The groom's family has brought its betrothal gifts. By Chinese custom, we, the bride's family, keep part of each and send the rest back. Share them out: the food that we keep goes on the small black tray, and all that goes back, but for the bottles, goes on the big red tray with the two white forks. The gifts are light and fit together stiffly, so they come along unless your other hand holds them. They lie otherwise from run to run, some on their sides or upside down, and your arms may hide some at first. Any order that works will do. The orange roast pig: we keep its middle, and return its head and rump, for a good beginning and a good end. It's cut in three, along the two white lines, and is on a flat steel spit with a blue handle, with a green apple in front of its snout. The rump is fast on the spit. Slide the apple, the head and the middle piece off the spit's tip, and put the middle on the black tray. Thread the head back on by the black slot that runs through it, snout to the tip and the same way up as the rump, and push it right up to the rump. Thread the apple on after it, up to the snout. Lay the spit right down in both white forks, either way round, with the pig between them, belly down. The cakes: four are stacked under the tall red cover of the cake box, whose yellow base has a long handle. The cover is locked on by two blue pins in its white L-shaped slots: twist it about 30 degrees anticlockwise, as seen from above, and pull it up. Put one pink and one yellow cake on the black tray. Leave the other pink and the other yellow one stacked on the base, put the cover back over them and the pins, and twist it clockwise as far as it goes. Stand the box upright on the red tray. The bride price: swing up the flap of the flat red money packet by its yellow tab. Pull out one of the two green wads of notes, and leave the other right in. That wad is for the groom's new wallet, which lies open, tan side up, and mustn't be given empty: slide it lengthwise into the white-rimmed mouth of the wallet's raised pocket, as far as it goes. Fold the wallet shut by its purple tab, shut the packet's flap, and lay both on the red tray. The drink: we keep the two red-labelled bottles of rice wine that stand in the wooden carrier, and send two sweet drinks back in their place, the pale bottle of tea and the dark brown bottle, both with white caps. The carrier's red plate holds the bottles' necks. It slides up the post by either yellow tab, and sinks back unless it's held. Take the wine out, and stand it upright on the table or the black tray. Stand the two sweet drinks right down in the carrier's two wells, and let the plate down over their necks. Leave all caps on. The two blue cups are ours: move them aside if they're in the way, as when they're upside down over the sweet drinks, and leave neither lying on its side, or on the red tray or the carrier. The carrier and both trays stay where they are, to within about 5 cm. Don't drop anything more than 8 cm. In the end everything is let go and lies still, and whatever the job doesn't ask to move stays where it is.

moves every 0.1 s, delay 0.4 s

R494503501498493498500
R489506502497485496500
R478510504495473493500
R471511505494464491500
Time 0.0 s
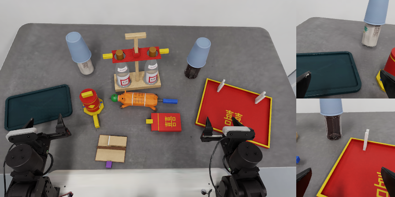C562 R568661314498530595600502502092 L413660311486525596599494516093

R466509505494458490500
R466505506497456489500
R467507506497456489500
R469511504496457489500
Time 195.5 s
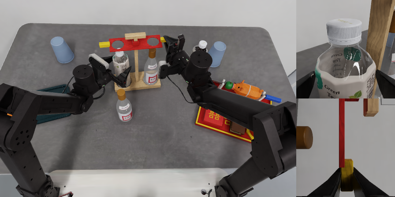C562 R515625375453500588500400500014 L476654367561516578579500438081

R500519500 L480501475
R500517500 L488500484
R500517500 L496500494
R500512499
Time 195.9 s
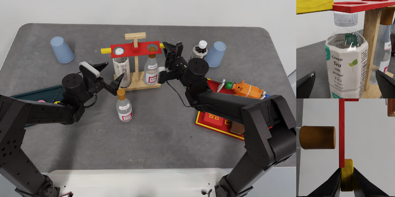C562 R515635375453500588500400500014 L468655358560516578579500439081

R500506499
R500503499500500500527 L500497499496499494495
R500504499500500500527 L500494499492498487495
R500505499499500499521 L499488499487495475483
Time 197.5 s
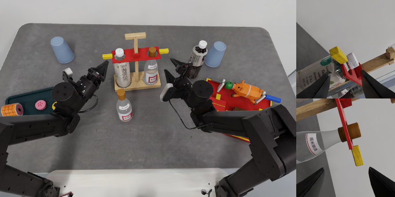C562 R520646359454507588535410526065 L463638355545499589531406483040

R489522502476504535500 L498508502497498494500
R487518508476504535500 L499505501
R486515512477504535500 L499503501
R487513512481502528500 L500503500
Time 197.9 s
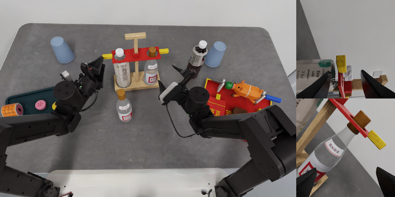C562 R518655355452516587568444547080 L460639357538500593501400500040

R488511510486501521500 L499503500
R491506508493500511500 L499503500
R494504505497500505500 L500502501
R497501503 L500502501
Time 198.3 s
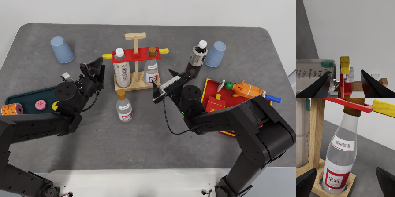C562 R513662359451521584584488552080 L460639358537500593499400500040

hold
hold
R499498500
hold
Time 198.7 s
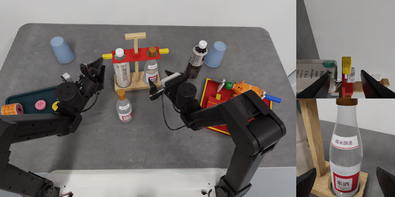C562 R511664361449522583585500552080 L460640358537501593500400501040

hold
hold
hold
hold
R495502508 L503499508
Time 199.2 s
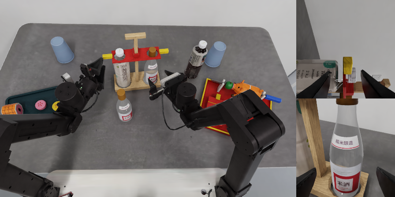C562 R510664361449521583585500552080 L460640358536501593500400501040

R491503516 L507499516
R489506519 L509500519
R488508519 L509502520
R488509519 L506503514
R489508519 L503503509
R493507513 L501503504
R496506507 L501502502
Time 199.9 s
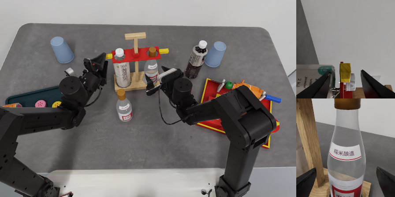C562 R506664368448520583585500553080 L463639365537499593499400500040

R498505503499500499460 L500503500499500501460
R499504501499500499460 L500502500499500501460
R500504500499500499460 L500502500499500501474
R499504499499500499460 L500502500500500501486
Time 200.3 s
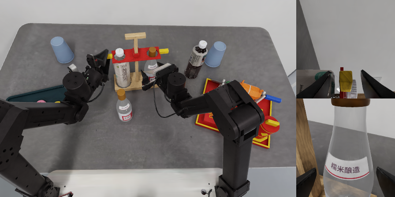C562 R503666373448520583585500553080 L464640367536500593499400500040

R499504499499500499460 L500501500500500500486
R499504499499500499460 L500501500500500500486
R499503499 L500495500
R500503499 L500490500
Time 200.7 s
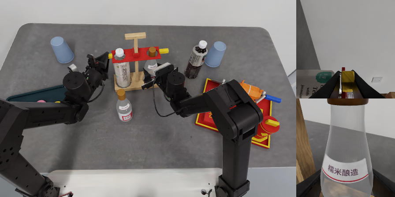C562 R503666374449520584585500552057 L464640367536500593500400500014

R500503500 L500481500
R500503500 L500476500
R500503499 L500474499
R500503499 L500474499
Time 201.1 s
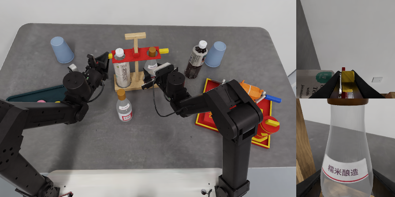C562 R503666374449520584585500552057 L464639367536500593500400501014

R501503499 L500478500
R501503500 L500482500
R500495499 L500489500
R500487499 L500495500
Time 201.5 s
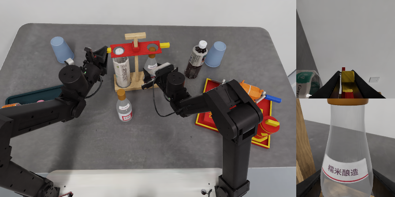C562 R503666374449520584585500552057 L464630367536500593500400500014

R501480499 L500498500
R500473500 L500498500
R499473501503499502490 L500498500
R499474503505500504490 L499497500
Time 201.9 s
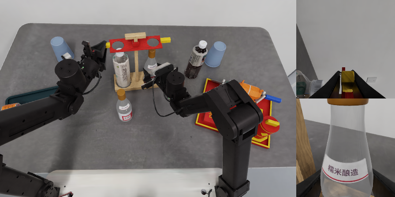C562 R503666374450522583586500552057 L464626367536500593500400501014

R499474504507500505490 L498497500
R498474504507500505490 L498497500
R498474504507500505490 L498498500
R499474504507500505490 L499498501
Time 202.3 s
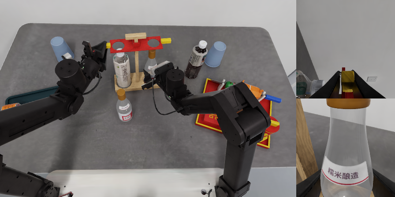C562 R503666373450529582585500552057 L464626367537501593500400501014

R499475504507500504490 L499499501
R499478504507500504490 L498499501
R499483504506500503490
R500489503504500502490
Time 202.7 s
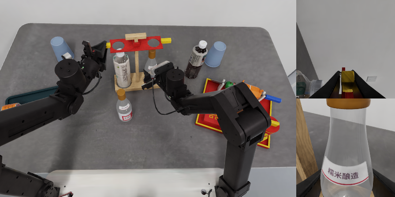C562 R503665373450529582585500552057 L464626367537501593500400501014

R500494502
R501496502
R500497501
R500498501
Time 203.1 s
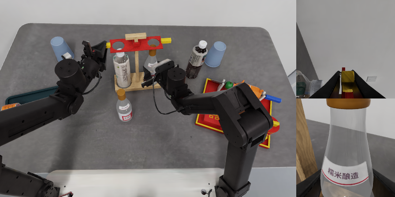C562 R503661373449523583585501553057 L464626367537501593500400501014

hold
hold
hold
hold
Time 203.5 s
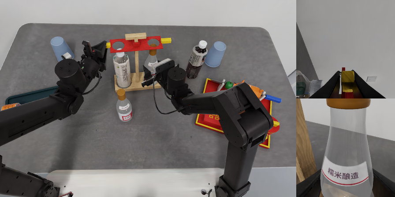C562 R503660373449522583585501552057 L464626367537501593500400501014

hold
R504500494
R508500488
R514502477
R518504470
R519504465
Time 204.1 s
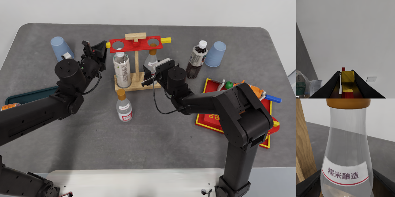C562 R503660373449522583585500552057 L464625367537501593500400501014

R519503463
R505503456498499499490
R491506449497499498490
R479508444495499498490
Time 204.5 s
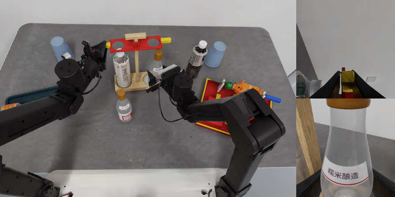C562 R509660363449522583586500552057 L464625367537501593500400501014

R477512443494500498490
R483512451494502498490
R489512459495503497490
R495511472496503497490
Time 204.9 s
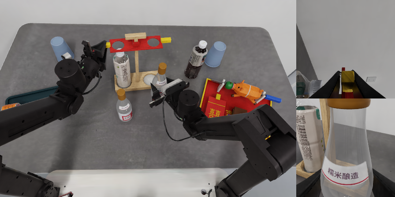C562 R507659345447523582584500554057 L464625367537500593500400501014

R499510481497503498490
R503514491498503498490
R504518496498502498490
R504520499
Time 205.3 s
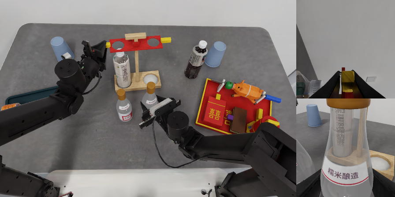C562 R500660329447526580583501555057 L464625367537500593500400501014

R504520499
R504516499
R504513499
R504510499
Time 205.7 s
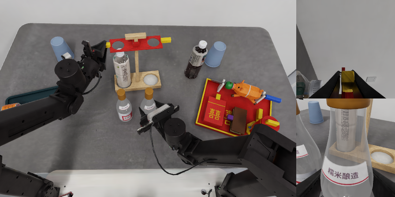C562 R500663327448527581584501554057 L464625367537500593500400501014

R504509498
R504508498
R504508498
R504508498
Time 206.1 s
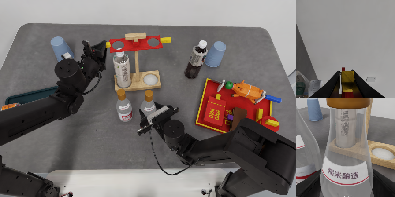C562 R500666327448527581584501554057 L464625367537500593500400501014

R504508497
R503507498
R502505499
R501502500
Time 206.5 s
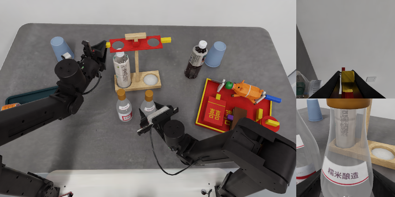C562 R500666327448527581584501554057 L464625367537500593500400501014

R501502500
R501502500
R501502500
R501502499
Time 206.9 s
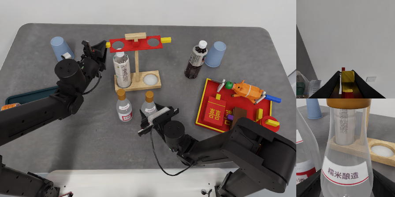C562 R501667326449528581585501553057 L464625367537500593500400501014

R501502500
R501502500
R500502499
R500502499
hold
R501502500500500499536
R501502499500500499536
R501502499499500499531
R501507497498499498511
R508503484498499498500
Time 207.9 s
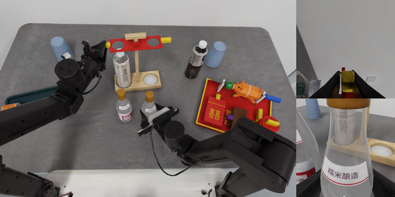C562 R501667327449527582585501553062 L464625367537500593500400501014

R516498471
R523493469
R527493473
R542495495499499499500
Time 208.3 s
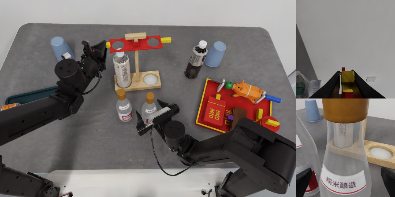C562 R501666325449527582585501553092 L464625367537500593500400501014

R555497515500497499500
R557497528501494499500
R550496531502490499500
R545495536502489500500
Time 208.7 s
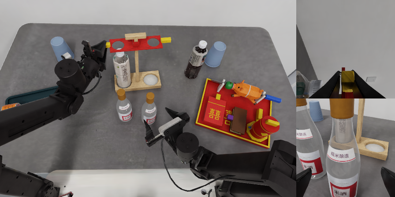C562 R513661317449525582585501552092 L464625367537500593500400501014

R541491541503489501500
R538489545504490501500
R537490548503491501500
R534491550503491501500
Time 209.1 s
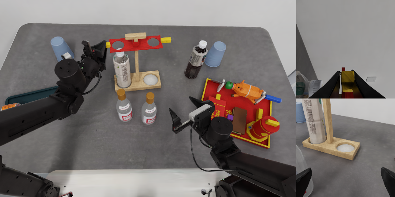C562 R536660332447525581584501555092 L464625367537500593500400501014

R532494552502492501500
R526496547500493501500
R522498543499495501500
R513500529498497501500
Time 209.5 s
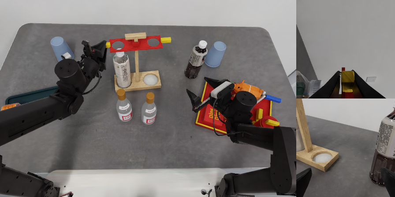C562 R551655352440519577579500561092 L464625367537500593500400501014

R508503519498498501500
R502504508498498501500
R501504502
R499504498
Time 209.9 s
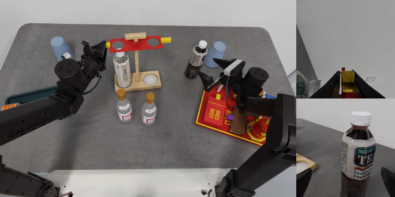C562 R561653370436518575576499565092 L464625367537500593500400501014

R499503499
R499503499
R499503499
R500503499
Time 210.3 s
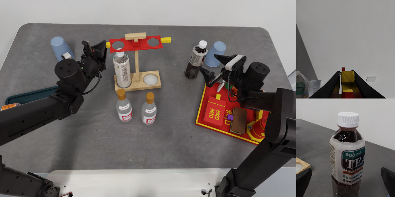C562 R561653372435518574575499566092 L464625367537500593500400501014

hold
hold
hold
hold
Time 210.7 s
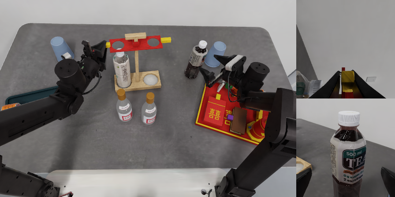C562 R561654372435518574575500566092 L464625367537500593500400501014

R494501507
R488503514
R484504518
R485504519
R486503520
R486503520
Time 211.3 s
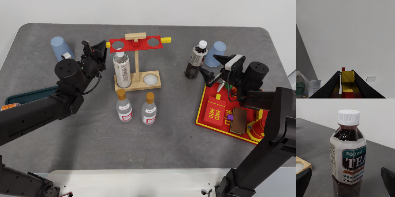C562 R559654374434518573574500567092 L464625367537500593500400501014

R490502514
R494501509
R498500505500501501460
R500500502500501501460
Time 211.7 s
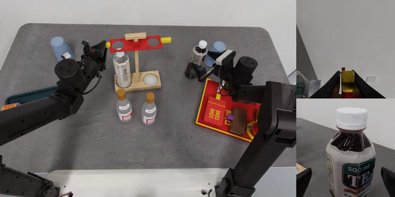C562 R553656381434519573574500567092 L464625367537500593500400501014

R500499501500501501460
R500499501500501500460
R499499500500500500460
R499499500500500500460
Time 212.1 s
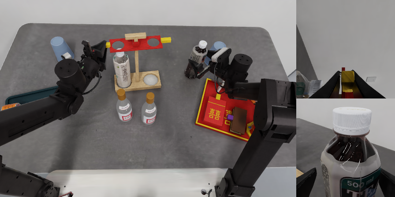C562 R552657383434519573575501567060 L464625367537500593500400501014

R499500500500500500460
R499500500500500500460
R498492499
R498485499
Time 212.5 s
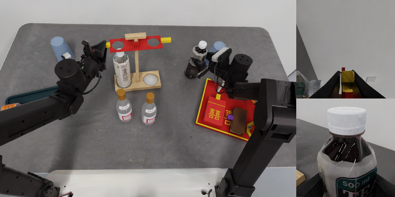C562 R552657383435519573575501566049 L464625367537500593500400501014

R483477487
R468468477503499500490
R455464470506498501490
R452462469508498501490
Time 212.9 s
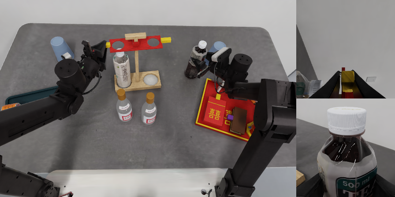C562 R552657383435521573575503566049 L464625367537500593500400501014

R455469470508500501490
R456473470508501501490
R460479473509501501490
R464481477509501502490
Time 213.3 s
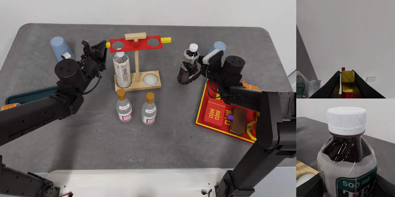C562 R537652371434524571574505567049 L464625367537500593500400501014

R476480487510501502490
R485478494510501503490
R495475501510502503490
R499474504510502504490
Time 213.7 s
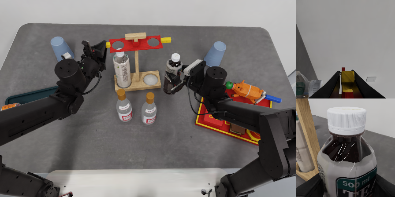C562 R521653358435526571574504567049 L464625367537500593500400501014

R500474505510501504490
R499474505510500504490
R499475504509500503490
R499475504509500503490
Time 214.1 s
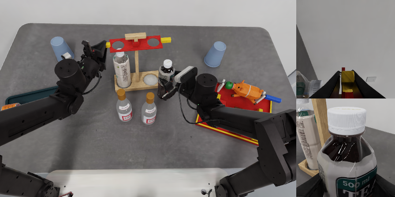C562 R517654355436527572575504566049 L464625367537500593500400501014

R499479504508500503490
R499485503506500502490
R500491502503499501490
R500496501
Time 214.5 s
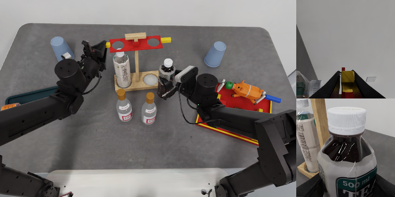C562 R517651356435523573575502566049 L464625367537500593500400501014

R500498500
hold
hold
hold
